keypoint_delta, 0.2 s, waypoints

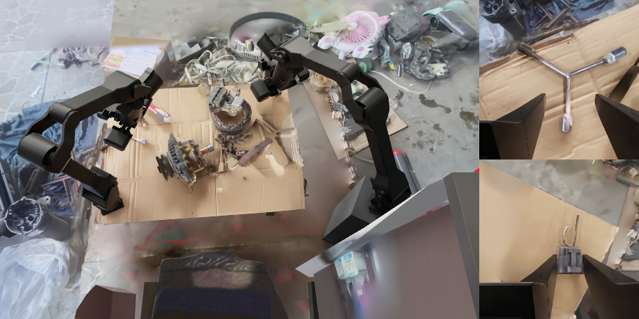R 115 959 657, -8 98 16, 87 -1 49, 22. L -346 922 499, -37 93 8, 33 5 94, 50. Camera 990, -1 92 39, 100 1 0

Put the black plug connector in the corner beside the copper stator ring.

R500504499520499510481500488 L499500499502501504498500496
